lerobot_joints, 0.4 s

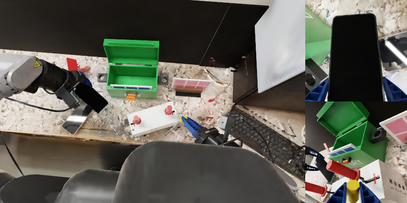R joints 22 -60 32 -130 15 -4 1, 258 -91 194, 64 70 -32, 28 -60 -75, 16. L joints -35 78 -47 -87 -79 -60 40, 361 327 119, 5 -35 -94, -67 69 -29, 71. Camera 125 17 914, 26 2 -97, 8 -100 0
{"right_j1.pos": 21.8, "right_j2.pos": -60.5, "right_j3.pos": 31.9, "right_j4.pos": -130.3, "right_j5.pos": 14.7, "right_j6.pos": -4.0, "right_j7.pos": 0.9, "right_grip.pos": 15, "left_j1.pos": -35.3, "left_j2.pos": 77.6, "left_j3.pos": -46.8, "left_j4.pos": -86.9, "left_j5.pos": -78.8, "left_j6.pos": -59.5, "left_j7.pos": 40.4, "left_grip.pos": 69}

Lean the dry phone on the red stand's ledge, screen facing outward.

{"right_j1.pos": 21.4, "right_j2.pos": -59.8, "right_j3.pos": 33.7, "right_j4.pos": -131.6, "right_j5.pos": 18.5, "right_j6.pos": -3.9, "right_j7.pos": -2.9, "right_grip.pos": 0, "left_j1.pos": -39.9, "left_j2.pos": 75.6, "left_j3.pos": -47.3, "left_j4.pos": -83.0, "left_j5.pos": -81.8, "left_j6.pos": -62.8, "left_j7.pos": 47.2, "left_grip.pos": 50}
